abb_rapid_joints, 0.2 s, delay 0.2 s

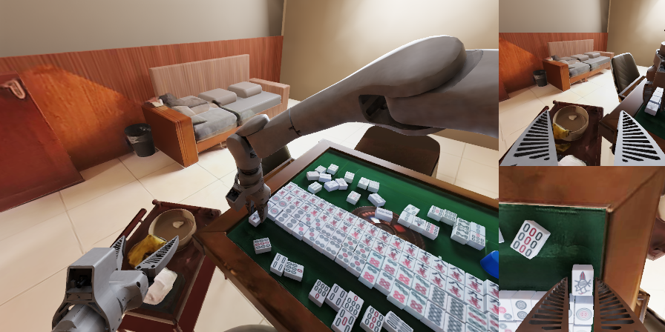R joints 52 -4 -128 -80 22 -19 58, 537 -5 8, 13 -12 -98, 65 76 -1, 43. L joints 128 -4 -9 -163 -4 17 -6, 342 269 141, 93 2 -37, 2 -100 -2, 119. Base. Camera 49 25 583, 81 0 -59, 0 -100 0
T_ROB_R: MoveAbsJ [52.1,-3.8,-128.5,-80.2,22.1,-19.1,58.1], vmax, fine, tool0;
T_ROB_R: g_MoveTo 43.3;
T_ROB_L: MoveAbsJ [127.6,-4.2,-8.6,-163.0,-4.2,16.9,-5.7], vmax, fine, tool0;
T_ROB_L: g_MoveTo 118.6;
Set_base [0.0,0.0,0.0];

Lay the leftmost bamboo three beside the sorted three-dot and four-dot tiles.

T_ROB_R: MoveAbsJ [56.0,-6.9,-128.4,-83.7,22.6,-20.0,59.0], vmax, fine, tool0;
T_ROB_R: g_MoveTo 53.4;
T_ROB_L: g_MoveTo 118.4;
